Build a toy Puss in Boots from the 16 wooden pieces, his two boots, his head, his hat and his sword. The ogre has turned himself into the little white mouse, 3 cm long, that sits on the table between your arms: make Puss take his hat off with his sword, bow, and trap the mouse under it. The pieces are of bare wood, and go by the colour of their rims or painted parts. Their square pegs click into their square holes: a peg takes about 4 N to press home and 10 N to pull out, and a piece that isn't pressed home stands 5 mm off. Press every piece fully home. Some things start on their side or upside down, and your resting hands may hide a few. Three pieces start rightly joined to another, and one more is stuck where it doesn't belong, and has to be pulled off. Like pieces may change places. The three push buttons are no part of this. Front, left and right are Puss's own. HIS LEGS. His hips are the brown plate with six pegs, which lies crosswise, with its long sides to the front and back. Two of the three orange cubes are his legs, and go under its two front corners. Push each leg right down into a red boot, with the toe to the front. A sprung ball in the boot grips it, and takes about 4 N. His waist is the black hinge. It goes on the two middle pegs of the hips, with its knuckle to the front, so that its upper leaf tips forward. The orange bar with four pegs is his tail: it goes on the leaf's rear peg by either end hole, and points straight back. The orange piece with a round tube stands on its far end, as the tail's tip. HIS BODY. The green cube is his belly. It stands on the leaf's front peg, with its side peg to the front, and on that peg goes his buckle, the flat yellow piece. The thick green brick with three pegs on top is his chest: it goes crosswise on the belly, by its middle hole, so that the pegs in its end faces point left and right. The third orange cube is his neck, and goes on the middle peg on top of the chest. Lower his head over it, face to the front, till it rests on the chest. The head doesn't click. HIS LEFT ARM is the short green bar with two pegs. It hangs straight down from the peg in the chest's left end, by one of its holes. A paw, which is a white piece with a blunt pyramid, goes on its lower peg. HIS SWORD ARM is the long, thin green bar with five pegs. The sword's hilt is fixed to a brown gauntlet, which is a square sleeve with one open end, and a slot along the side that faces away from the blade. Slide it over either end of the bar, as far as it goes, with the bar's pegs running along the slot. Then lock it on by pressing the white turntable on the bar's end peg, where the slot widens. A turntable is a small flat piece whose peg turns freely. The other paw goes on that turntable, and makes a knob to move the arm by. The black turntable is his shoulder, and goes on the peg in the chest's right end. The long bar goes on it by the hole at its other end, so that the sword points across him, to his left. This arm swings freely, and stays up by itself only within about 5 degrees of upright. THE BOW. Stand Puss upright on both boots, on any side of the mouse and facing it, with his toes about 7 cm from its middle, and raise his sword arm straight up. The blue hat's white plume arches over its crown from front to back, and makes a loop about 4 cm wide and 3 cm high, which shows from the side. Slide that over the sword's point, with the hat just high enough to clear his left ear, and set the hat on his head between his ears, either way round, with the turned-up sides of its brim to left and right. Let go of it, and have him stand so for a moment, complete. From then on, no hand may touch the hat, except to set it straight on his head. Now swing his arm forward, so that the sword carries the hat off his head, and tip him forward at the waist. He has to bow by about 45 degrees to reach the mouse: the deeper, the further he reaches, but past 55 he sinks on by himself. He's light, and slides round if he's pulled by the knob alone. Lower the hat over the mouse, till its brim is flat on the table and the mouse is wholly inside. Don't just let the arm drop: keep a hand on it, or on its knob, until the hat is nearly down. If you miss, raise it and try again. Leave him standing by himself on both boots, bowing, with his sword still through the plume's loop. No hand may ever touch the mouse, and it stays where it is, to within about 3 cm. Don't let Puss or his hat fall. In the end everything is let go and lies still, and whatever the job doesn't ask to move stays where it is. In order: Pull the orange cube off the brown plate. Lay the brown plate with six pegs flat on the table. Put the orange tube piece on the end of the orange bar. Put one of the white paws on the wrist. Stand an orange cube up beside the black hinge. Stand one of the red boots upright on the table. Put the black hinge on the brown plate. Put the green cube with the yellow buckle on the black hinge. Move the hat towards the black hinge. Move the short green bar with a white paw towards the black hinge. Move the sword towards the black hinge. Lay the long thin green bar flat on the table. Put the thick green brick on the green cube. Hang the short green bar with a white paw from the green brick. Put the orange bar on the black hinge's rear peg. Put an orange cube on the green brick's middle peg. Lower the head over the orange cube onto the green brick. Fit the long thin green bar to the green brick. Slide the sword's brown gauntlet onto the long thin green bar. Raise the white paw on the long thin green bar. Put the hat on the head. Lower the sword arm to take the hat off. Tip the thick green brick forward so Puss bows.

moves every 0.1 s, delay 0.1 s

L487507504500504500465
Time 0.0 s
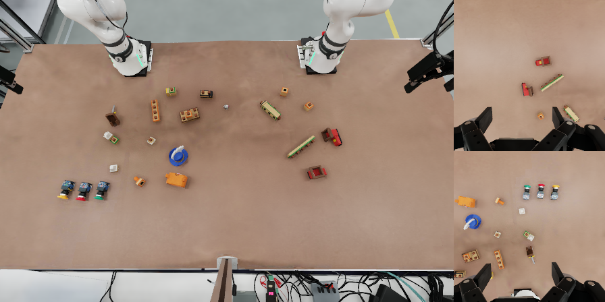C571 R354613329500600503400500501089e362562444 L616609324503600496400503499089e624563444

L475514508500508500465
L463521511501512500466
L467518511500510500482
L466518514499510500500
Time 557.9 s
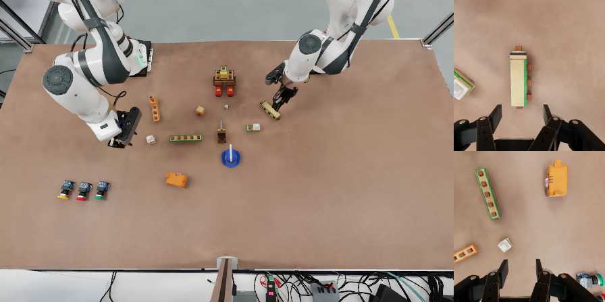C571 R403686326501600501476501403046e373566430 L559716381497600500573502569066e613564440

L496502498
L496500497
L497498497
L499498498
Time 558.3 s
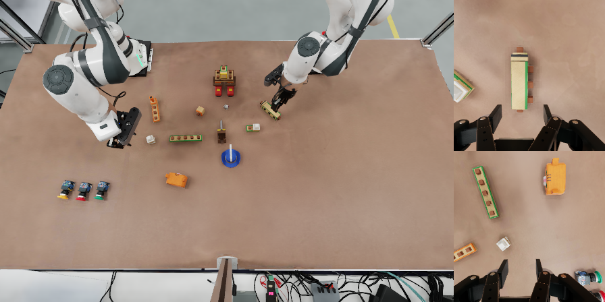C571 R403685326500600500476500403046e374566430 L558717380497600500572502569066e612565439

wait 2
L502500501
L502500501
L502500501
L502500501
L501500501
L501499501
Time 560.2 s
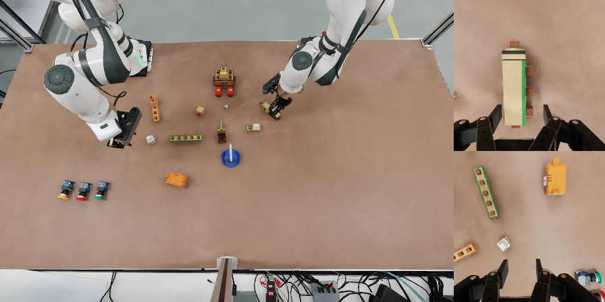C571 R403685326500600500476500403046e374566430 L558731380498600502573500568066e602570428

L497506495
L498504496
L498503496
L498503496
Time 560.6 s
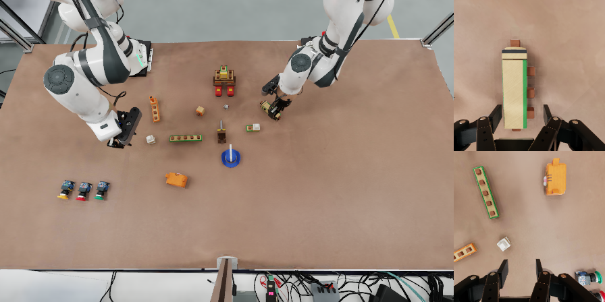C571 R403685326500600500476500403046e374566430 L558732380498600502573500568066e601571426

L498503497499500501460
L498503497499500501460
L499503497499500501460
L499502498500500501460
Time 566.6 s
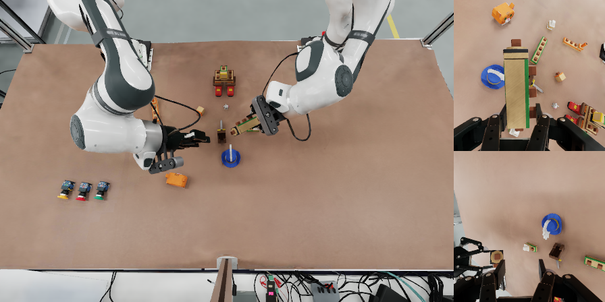C571 R481662314564572524425566505054e395586407 L516674338446583517455455578043e605571424

R522500491516514496500 L460498457519479508490
R512500493510509498500 L463500460518480508490
R505497494505506499500 L470503467515485507490
R503495495503505499500 L473506470514487507490
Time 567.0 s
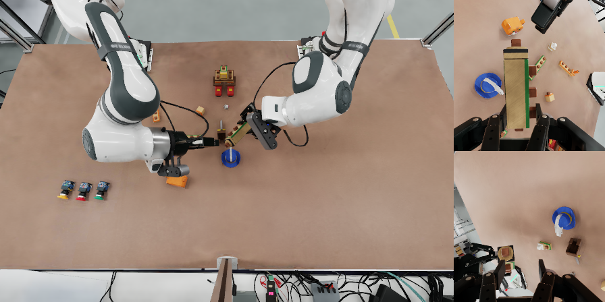C571 R486664313568568526427566518054e396590404 L508670330440577519444442559043e601575418

R502494496503504499500 L475506473513488507490
R502495496503504499500 L477506475512488507490
R501496497502503499500 L479507476510489506490
R500498498 L483509480508492506490
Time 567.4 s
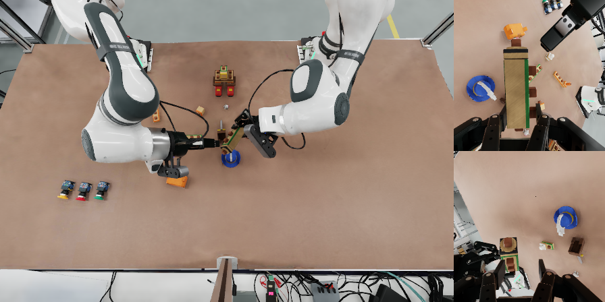C571 R486662312570567526428566522054e396590403 L503669327436574520440435547043e599578414

L483510482508493506490
L483511483509492506490
L483511482510491506490
L482511482511490506490
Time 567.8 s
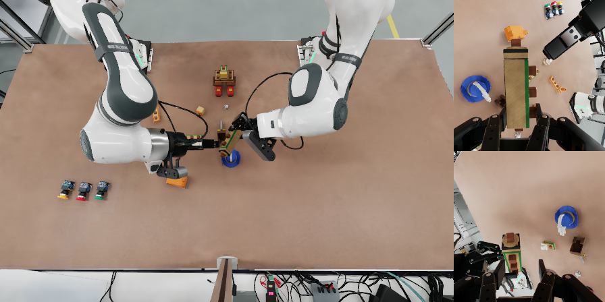C571 R486662311570566526429566523054e396590403 L501668326433572521438431539043e598580412

L483512483510491506490
L486512484507493506490
L488511485505495506490
L490510486503497505490
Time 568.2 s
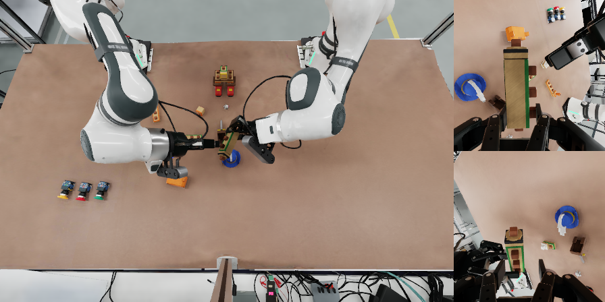C571 R486662311570566526429566523054e396590403 L499669325432570522437428531043e597581410

L491510487503497505490
L491510487502497505490
L492511488502498504490
L494510491501499503490
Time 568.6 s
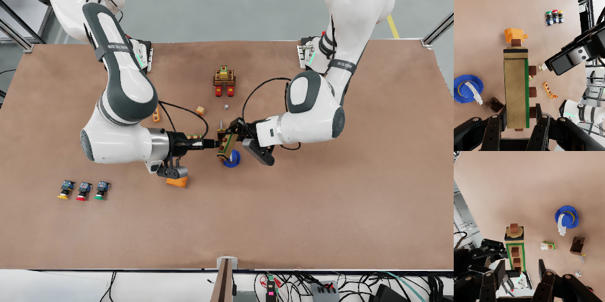C571 R486662311570566526429566523054e396590403 L498670323429567522439426527043e596583409

L496506494
L498502498
L500498501
L501496502
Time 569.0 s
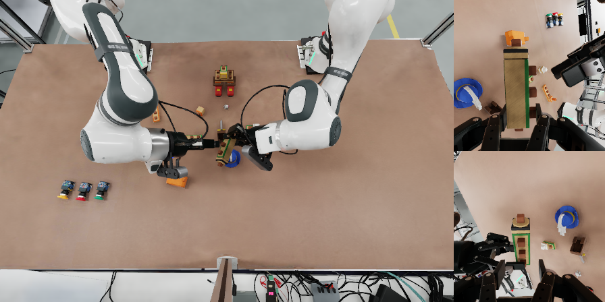C571 R486662311570566526429566523054e396590403 L496672321428565522440425527043e596585406

L502497502
L502498503
L502498503
L502498503
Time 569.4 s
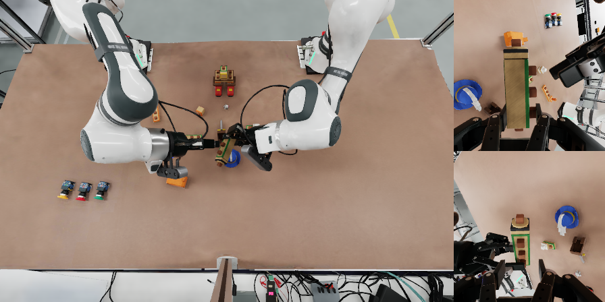C571 R486662311570566526429566523054e396590403 L496671320428565522440425528043e596585406

L502498503
L502499503
L502500503
L503501504
L502502503
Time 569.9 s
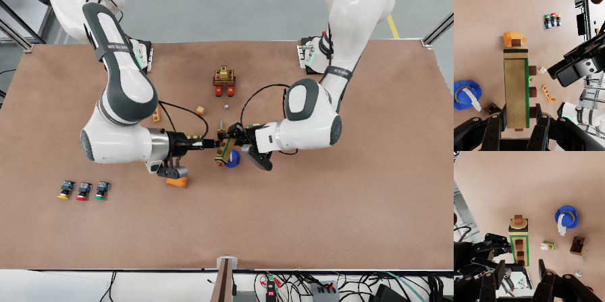C571 R486662311570566526429566523054e396590403 L496671321428565522440425528043e596585406

L502501502
hold
hold
hold
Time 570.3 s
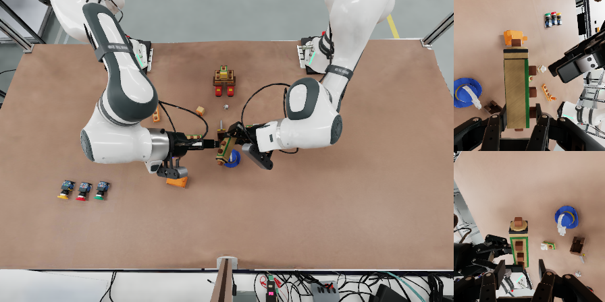C571 R486662311570566526429566523054e396590403 L497671321428565522440425527043e596584407

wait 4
R510507502499501500500
R518512504
R524516506
R525517506499501500500
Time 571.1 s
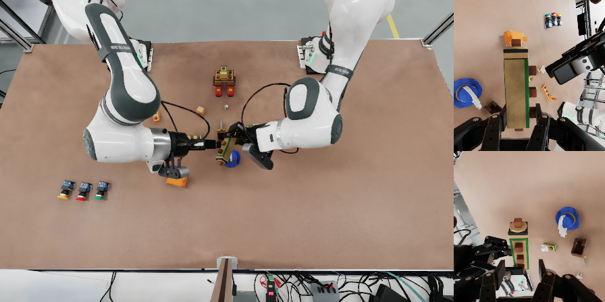C571 R489664312570567524429567523054e397591403 L497671321428566522440425527043e596584407

R521516505
R516513503
R512509503
R510507502
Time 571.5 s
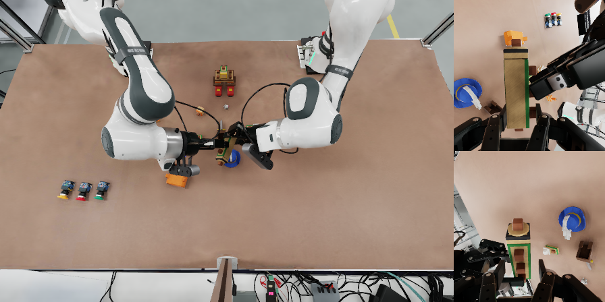C571 R494669314570567523429566523054e399592404 L497671321428566522440425528043e596584407

R509506501
R510506502
R510507502
R509506502
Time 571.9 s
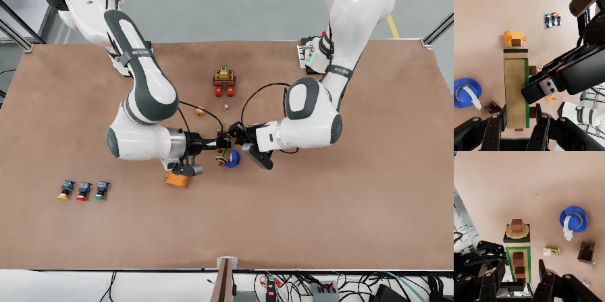C571 R496670314570567523429566523054e400593404 L497671321428566522440425528043e596584407

R507504501
R505502500
R504501499
R504500499
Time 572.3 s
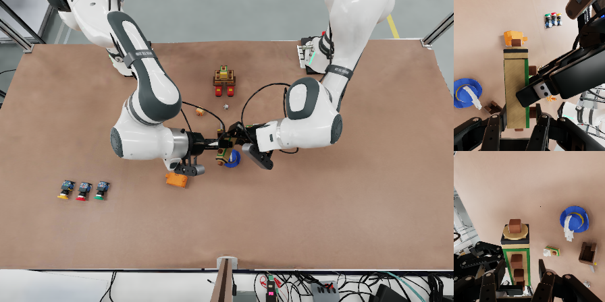C571 R497671315570567523429566523054e401593403 L497671321428566522440425528043e596584407

R504500499
R504501499
R503501499
R503501499
R502500499
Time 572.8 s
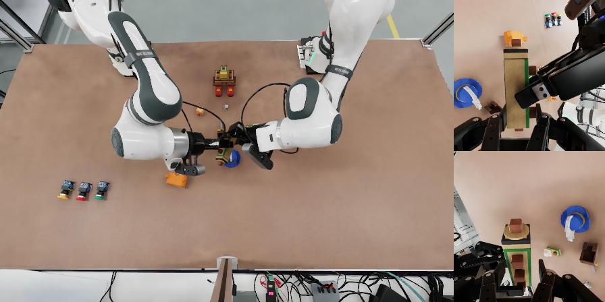C571 R497672315571567523429567523054e401593404 L497671321428566522440425528043e596584407

R501499498
R501499498
hold
hold
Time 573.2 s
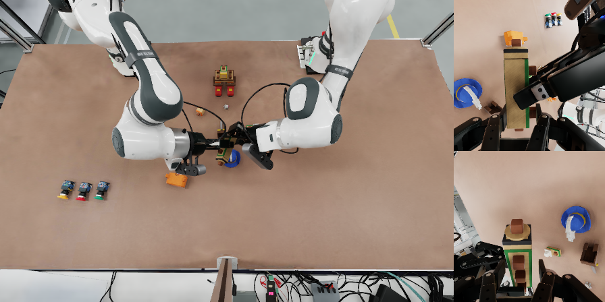C571 R498672314571567523429567523054e401593403 L497671321428566522440425528043e596584407

hold
hold
hold
R499499500500500500460
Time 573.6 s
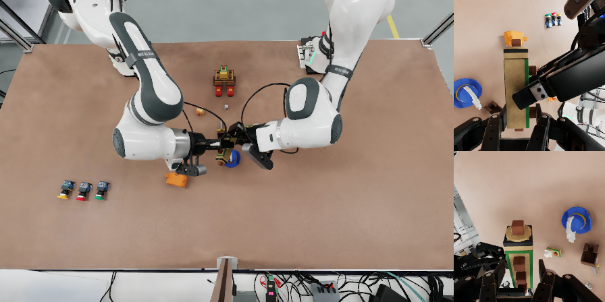C571 R498672314571567523429567523054e401594403 L497671321428566522440425528043e596584407

R499499500500500500460
R499499500500500500460
R499499500500500500464
R499499501500500500468
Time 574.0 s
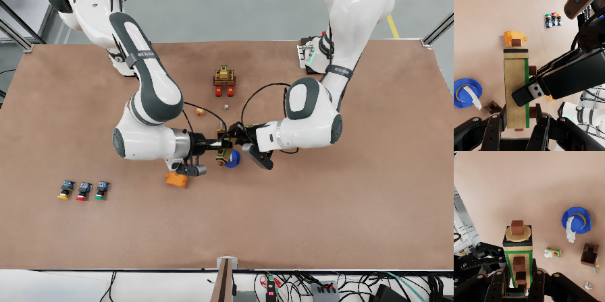C571 R498672314571567523429567523032e401594403 L497671321428566522440425528043e596584407

R499499501500500500468
R499499501500500500468
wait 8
L499501500500500500515
L499501500500500500515
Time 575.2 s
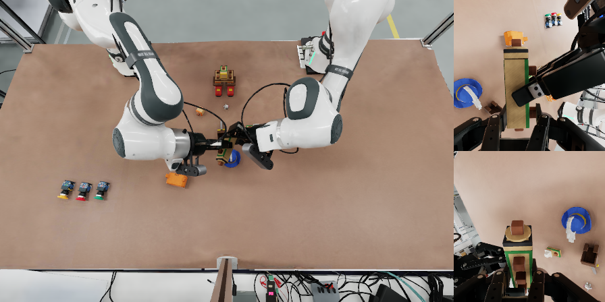C571 R498672314571567523429567523032e401594403 L497671321428566522440425528043e596584407

L499501500500500500515
L500501500500500500508
hold
hold
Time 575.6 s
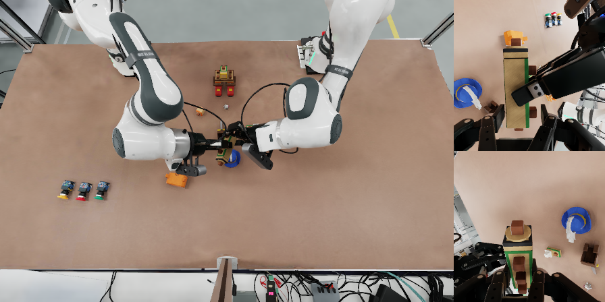C571 R498671314571567523429567523032e401594403 L497671321428566522440425528058e596584407

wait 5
L504496498
L509492497
L525476492
L541460489
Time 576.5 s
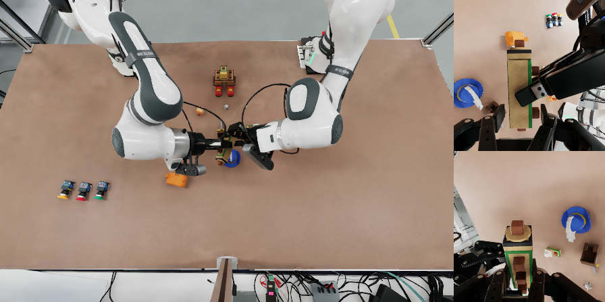C571 R498671314571567523429567523032e401593403 L498671320428566521440425527058e597584407

L537462493
L529470499
L516484506
L507495510501502498500
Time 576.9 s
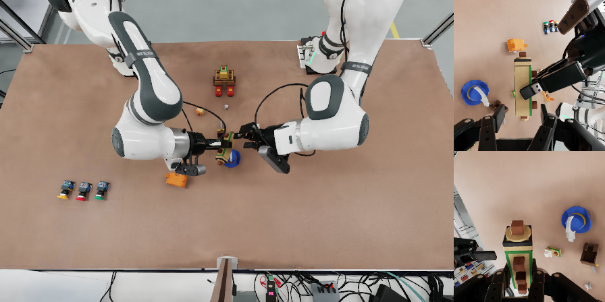C571 R498671314571567523429567523032e401593403 L507661315426565520441424527058e600582408

L504500511501502498500
L504500510501502498500
L503499509
L503498507
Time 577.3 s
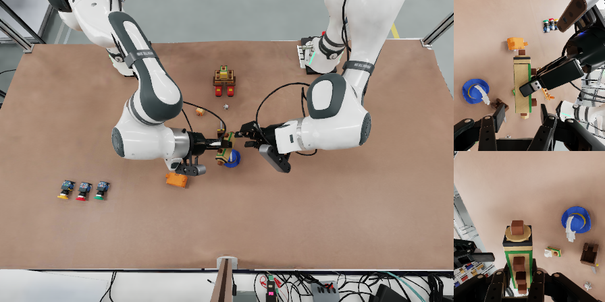C571 R498671314571567523429567523032e401593403 L507662317427565521441425528058e600581408

L503497505
L503496503
L503497501
L502498500
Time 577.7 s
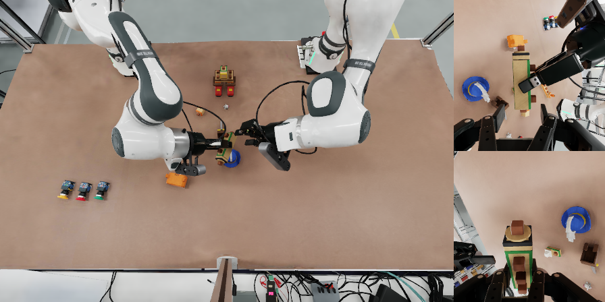C571 R498671314571567523429567523032e401593403 L507661318428566522440425529058e601581409

hold
hold
hold
hold
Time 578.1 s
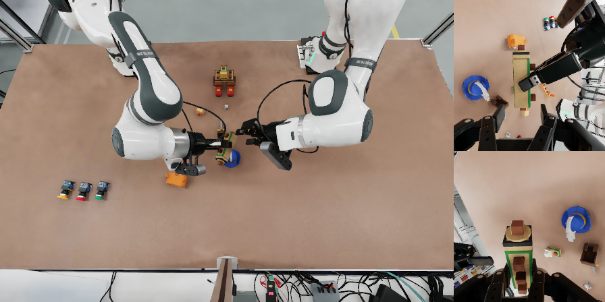C571 R498671314571567523429567523032e401593404 L508661318428566522440425528058e601580409

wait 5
R499501513503504503490 L514500499499500495500
R499501527507508505490 L530499499497500491500
R498501538509512507490 L540496499496500488500
R497498547510514508490 L546496502496499488500
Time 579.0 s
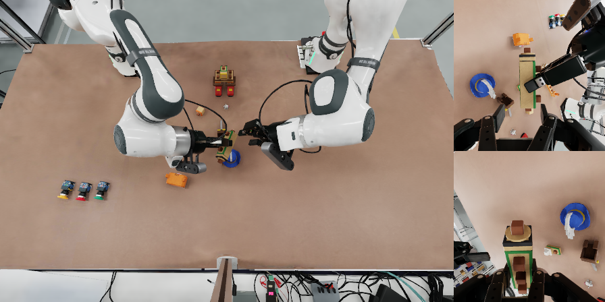C571 R499673319570568523429564529032e401590407 L513662317433571521435430530058e602579410

R494497551510515509490 L548498506497499488500
R491496553510515509490 L549503510497499489500
R489497540507512507490 L536504510498500492500
R487497539507512507490 L535507511498500492500
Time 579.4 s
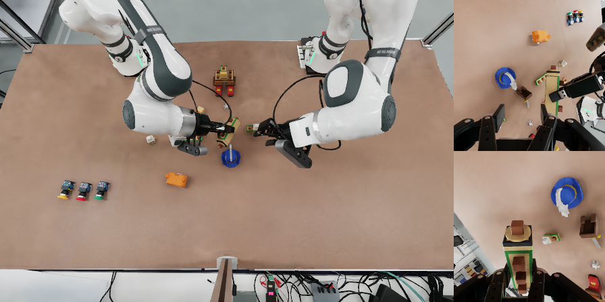C571 R500672334568570520429556543032e399582416 L527663318442580518427440532058e606576414

R487498539508513507490 L536509511497500491500
R488499543509514508490 L540511510496499490500
R491498535507511507490 L532507508496499493500
R492497537507511507490 L533507509496499493500
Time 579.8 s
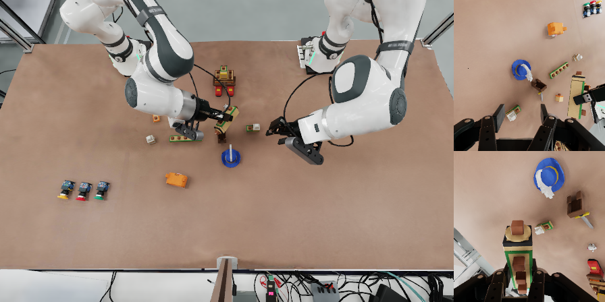C571 R498673346566573519431548555032e395575424 L538666320450585517422447533058e608573417

R492496538507513506490 L535508509496499492500
R492496542508514507490 L539511509495499490500
R493496535506512505490 L531508508496499492500
R494495537506512505490 L531508509496499493500
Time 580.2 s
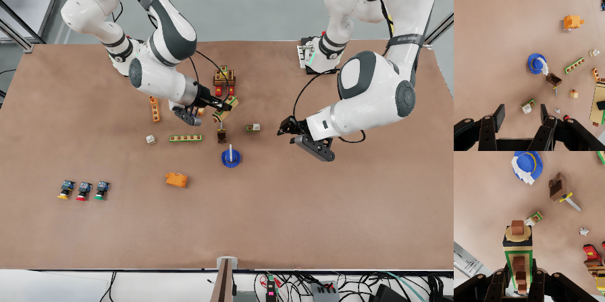C571 R497674358564575517435540565032e391571431 L549670322458590515417456534058e611571421

R494494538506513505490 L533509509495499492500
R494495542507515506490 L537511509495499491500
R495494534506512505490 L529508509496499493500
R495493536506512505490 L530508509496499492500
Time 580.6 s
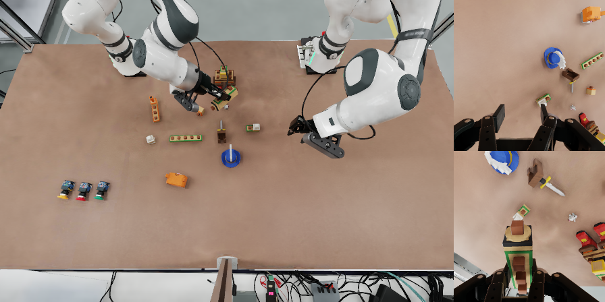C571 R497674370561578514442533574032e386567437 L560674323466593512414464535058e613569424

R495493537507514505490 L532510509495499491500
R495494541507515505490 L536512509495499490500
R496494533506512504490 L528508509495500493500
R496494535506513503490 L530509510495500493500
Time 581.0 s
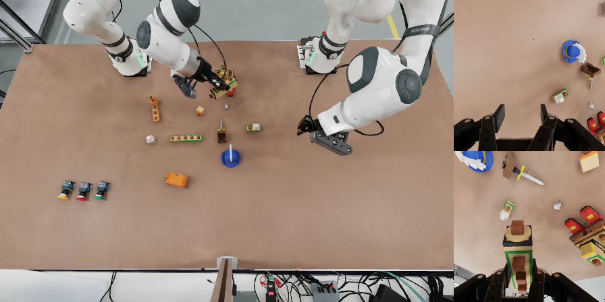C571 R496675383559580512449525582032e381565442 L570678325476597510410474536058e615568427

R496493536506515504490 L533509510495500491500
R496494540507516504490 L537511510495499490500
R498493533505513503490 L527508509496499493500
R498493534506513503490 L525508508495499492500
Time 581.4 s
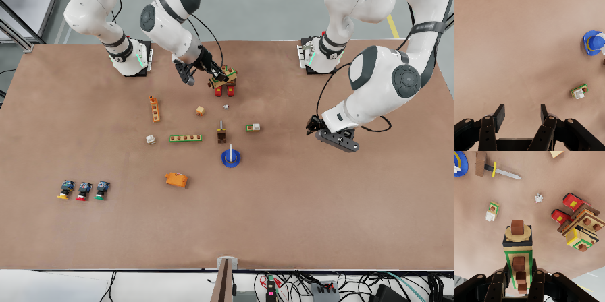C571 R495675394557582510459518590032e377563446 L581682327486599507408485537058e617567429

R497494535506515503490 L526508508494500489500
R498494538507517504490 L528509508494500487500
R499495541507518504490 L518505507495500491500
R499495538507517503490 L508501505496500496500
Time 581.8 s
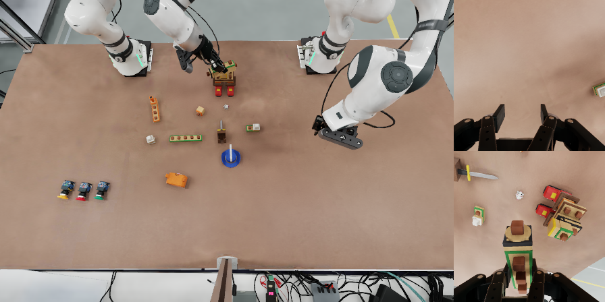C571 R494676406553584507472510595032e373562450 L590686329500600503407498537058e618566431

R499495532506515502490 L502497503
R499495524505513502490 L500496502
R500494514504510501490 L499496501
R501495510504510501490 L499496501
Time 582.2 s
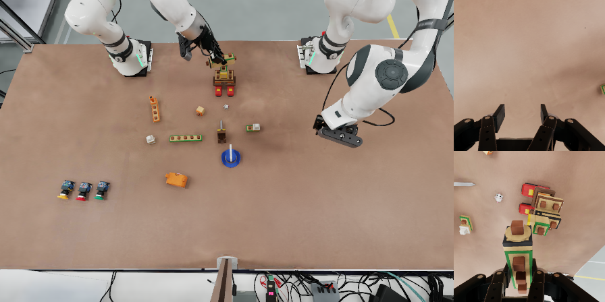C571 R494677416551586505483505598032e371562453 L590686329501600502407500538058e619566432

R502496507503510500490 L499497501
R502496507503510500490 L499498501
R502497507503510501490
R502496506503509501490
